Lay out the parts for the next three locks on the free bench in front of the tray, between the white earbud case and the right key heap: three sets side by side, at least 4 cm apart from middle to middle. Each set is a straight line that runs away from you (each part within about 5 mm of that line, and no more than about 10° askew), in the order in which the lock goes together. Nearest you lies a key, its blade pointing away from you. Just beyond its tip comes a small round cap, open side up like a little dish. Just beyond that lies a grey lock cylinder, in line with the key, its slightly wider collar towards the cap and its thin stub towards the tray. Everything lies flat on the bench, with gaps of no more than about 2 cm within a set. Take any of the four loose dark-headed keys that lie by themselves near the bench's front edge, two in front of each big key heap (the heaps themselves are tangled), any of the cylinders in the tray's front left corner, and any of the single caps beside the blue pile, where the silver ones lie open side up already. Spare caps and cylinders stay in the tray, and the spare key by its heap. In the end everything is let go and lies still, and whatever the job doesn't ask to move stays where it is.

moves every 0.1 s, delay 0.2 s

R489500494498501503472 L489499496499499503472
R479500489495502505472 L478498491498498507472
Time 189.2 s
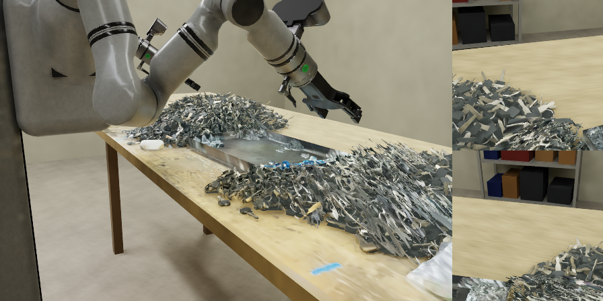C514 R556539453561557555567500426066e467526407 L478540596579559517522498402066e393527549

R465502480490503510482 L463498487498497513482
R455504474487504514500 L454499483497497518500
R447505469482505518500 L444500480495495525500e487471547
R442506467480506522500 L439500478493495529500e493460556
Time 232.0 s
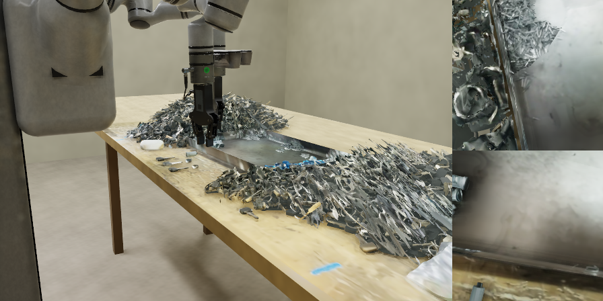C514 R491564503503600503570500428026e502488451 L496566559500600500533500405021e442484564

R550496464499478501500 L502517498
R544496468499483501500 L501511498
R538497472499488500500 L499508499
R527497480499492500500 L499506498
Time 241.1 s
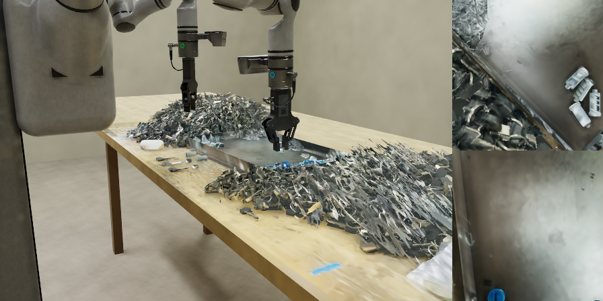C514 R533567501504600503592495540017e504479453 L475553562500600500477500403041e427485577

R450499518500529500490
R444501520499536500490
R442501523499537500490
R442500523500537500490
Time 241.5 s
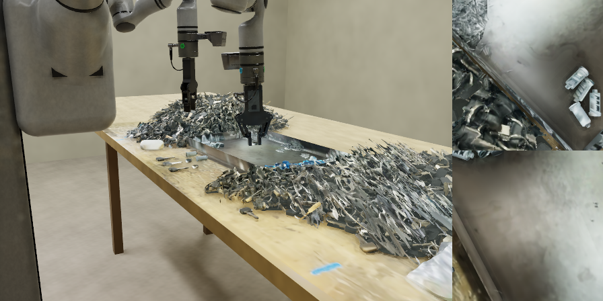C514 R516565507505600501600495499017e503480455 L475553562500600500477500403041e427485577

R443500522500538500490
R442500523500538500490e470509531
R442505522500535500490e466509530
R443510521500532500490
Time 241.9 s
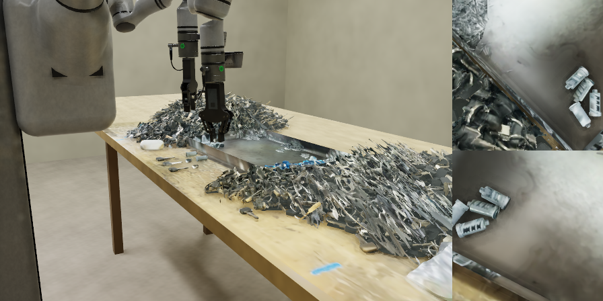C514 R493565516505600498582495443017e494483465 L475553562500600500477500403041e427485577

R458519515500524500490
R472526511500517500490
R488524504499509499490
R495519502500502500490
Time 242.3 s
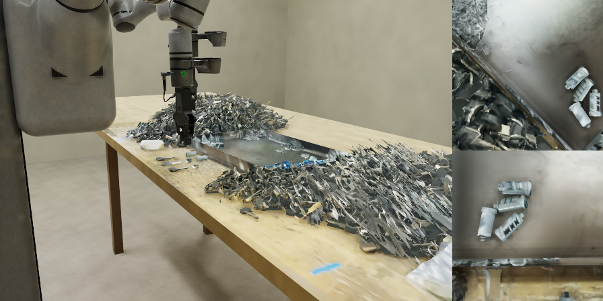C514 R474570523503600497550495413017e483486475 L475553562500600500477500403041e427485577

R500512501
R501508500e501496501
R500504501e502492502
R501501503
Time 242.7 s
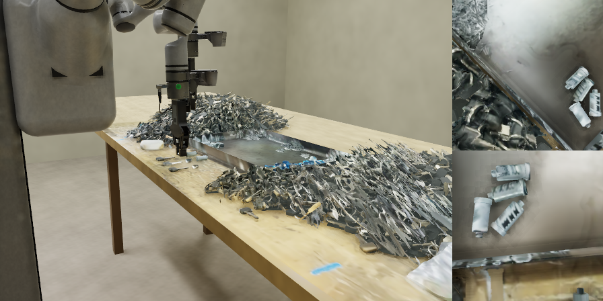C514 R472577524503600496546495411017e479489476 L475553562500600500477500403041e427485577

R501500502501501499514
R501500501500501499511
R501500501500500500508
hold
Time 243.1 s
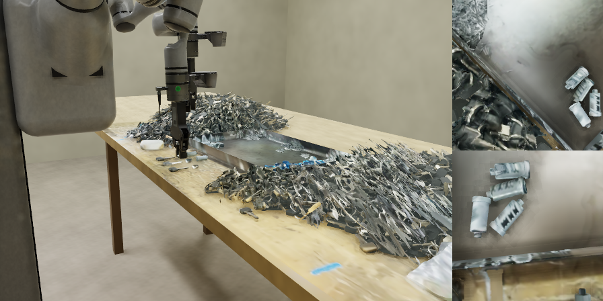C514 R472578524504600496545495411022e479487477 L475553562500600500477500403041e427485577

hold
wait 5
R500490501
R500479500
R508468487
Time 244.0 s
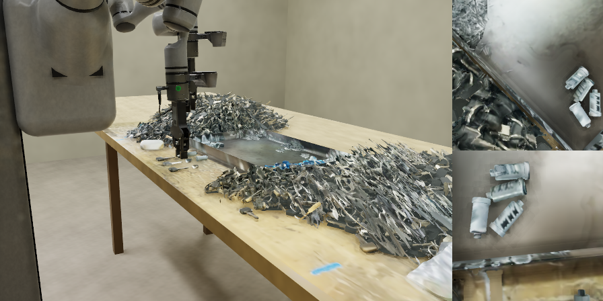C514 R472577524504600496545494411026e480487476 L475553562500600500477500403041e427485577

R516464475
R528474456501500500500
R533484446 Le499494503
R537492437500502501500 Le498493503
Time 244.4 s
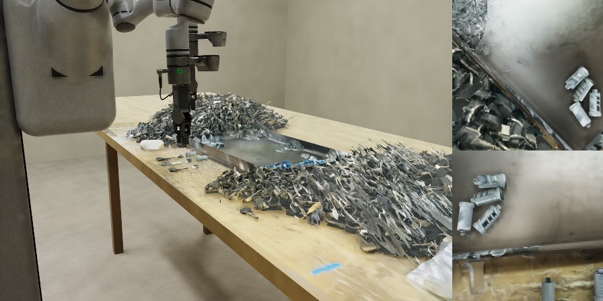C514 R474566517503600496546495411026e489484470 L475553562500600500477500403041e427485577

R536493438501502501500
R535493437
R535493437501501501500
R535493437
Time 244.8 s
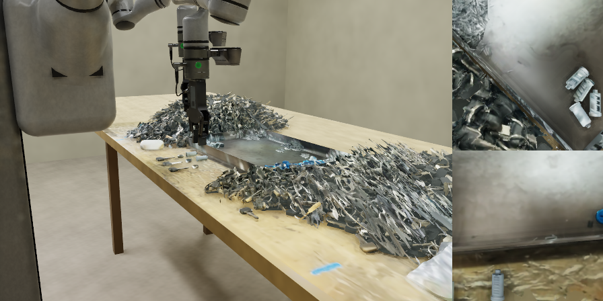C514 R487562493502600498546497411026e504485447 L475552562501600500477500403041e427484578

R535493437501503500500
R530493443
R527494448e492497442
R520496461500502501500e491499457
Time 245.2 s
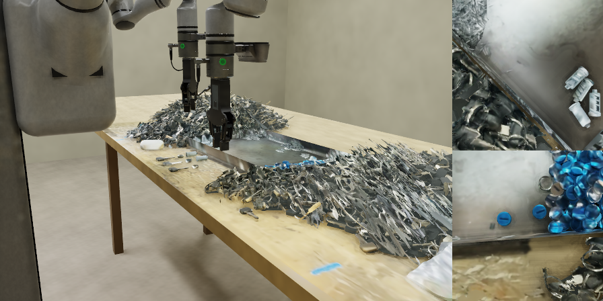C514 R500559469501600499547499412026e509483420 L475553562500600500477500403041e427484578

R515498469
R508499485 L509504496500494500500
R503500495 L518509492500489500500
L530515484499479500500
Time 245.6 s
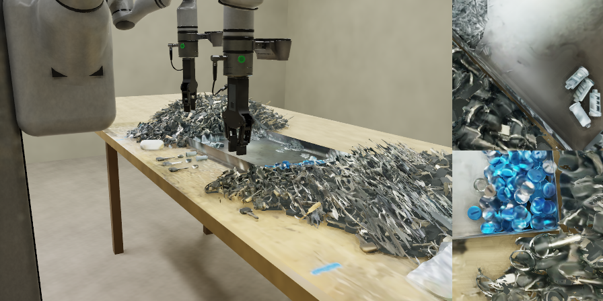C514 R507557455500600499545499411026e507482405 L475553562500600500479500402041e428484577

L536519481499469500500
L538526479500465500500
L537531478500464500500
L524534483500474500500
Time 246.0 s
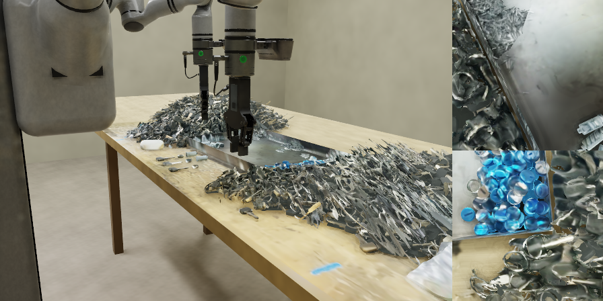C514 R507557454500600499545499411026e506482404 L488559557500600500517500402041e436486570

L513535488500484500500
L504528495500492501500
L501520496
L500512498
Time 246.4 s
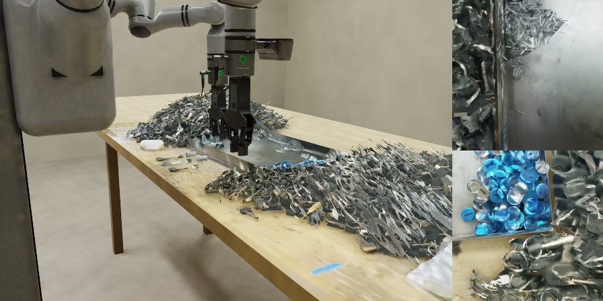C514 R507557454500600499545500411026e506482403 L496572553500600500550500414041e443490560

L499509498
L499506499
L499505499
L499504499500501500480
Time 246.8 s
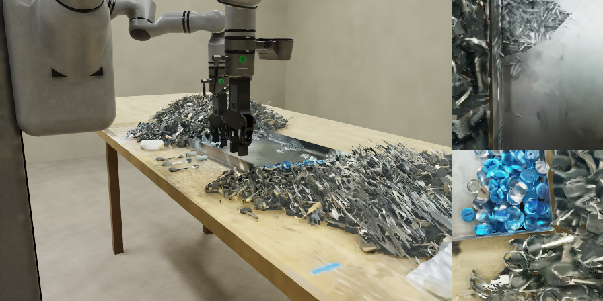C514 R507557454500600499545500411026e506482403 L497576552500600500551500414041e443492558

L498502499500501500480
L499501499500501500487
L499501499500500500493
L499501500500500500492
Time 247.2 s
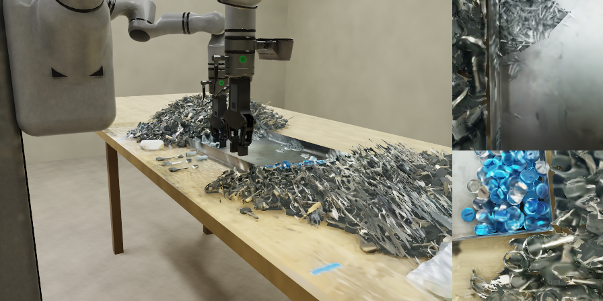C514 R507557454500600499545500411026e506482403 L497577552501600500550500414030e443492558

L499501500500500500492
L499494500
L499487500
L501476500
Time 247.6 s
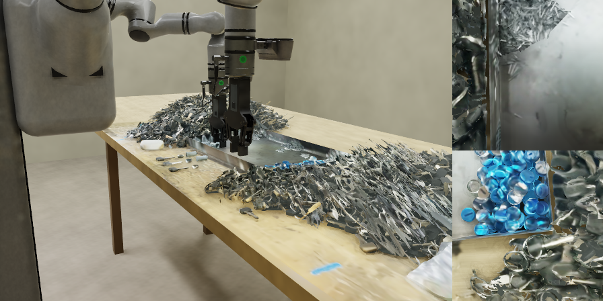C514 R507557454500600499545500411026e506482403 L496577552500600500550500414030e443492558

L502469500
L502479500
L502492501
hold
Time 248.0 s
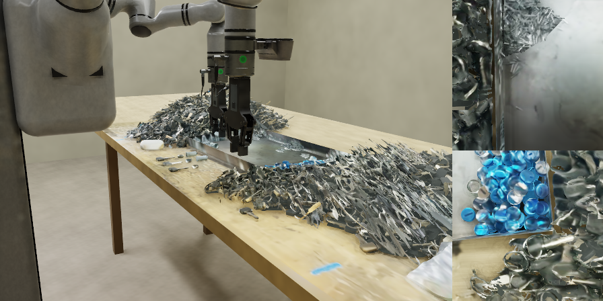C514 R507557454500600499545500411026e506482403 L496569552500600500551500414030e443489560

hold
hold
L499496490500507500490
L498493480500514500490
L496494464499527500490
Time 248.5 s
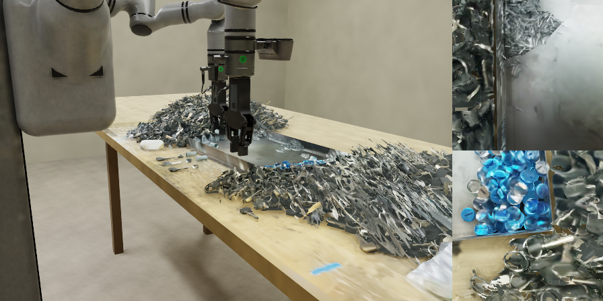C514 R507557454500600499545500411026e506482403 L496567552500600501549500413030e444488560

L494497454499537500490
L494500450500543500490
L494501452500544500490
L494501453500544501490
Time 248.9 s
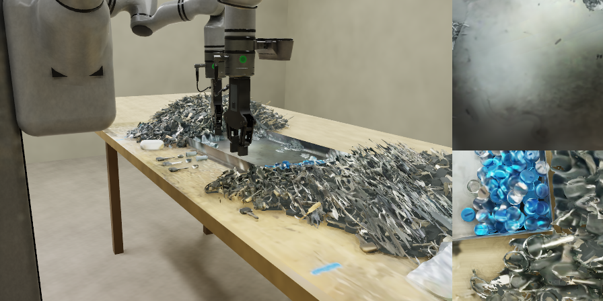C514 R507557454500600499545500411026e506482403 L495565538501600500509500400030e445488557

L494500454500544501490
L495502451500545500490
L494505449499545500490
L494516456499538500490e506509474
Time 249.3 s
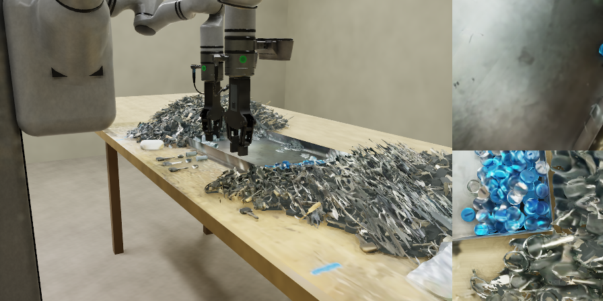C514 R507557454500600499545500411026e506482403 L492566520500600501446500416030e449488550

L495526466500530500490e503512476
L496526483501517500490
L499520492500507500490
L500513499
